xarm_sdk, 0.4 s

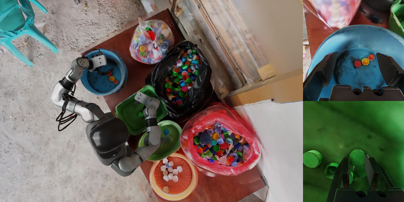R 241 82 17, -13 20 -97, 86 51 -1, 23. L 148 341 159, 63 -22 -74, -31 -95 1, 71. Camera 214 -11 1454, 4 6 -100, 88 -48 0
right.set_servo_cartesian([241.3, 82.1, 16.5, -179.5, -13.8, 120.3])
right.set_gripper_position(242)
left.set_servo_cartesian([148.3, 340.5, 158.7, 179.3, -42.1, -17.9])
left.set_gripper_position(741)

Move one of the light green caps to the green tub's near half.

right.set_servo_cartesian([237.2, 77.2, 34.9, -178.6, -13.2, 119.5])
right.set_gripper_position(0)
left.set_servo_cartesian([168.2, 344.0, 184.6, 179.5, -46.0, -24.7])
left.set_gripper_position(850)
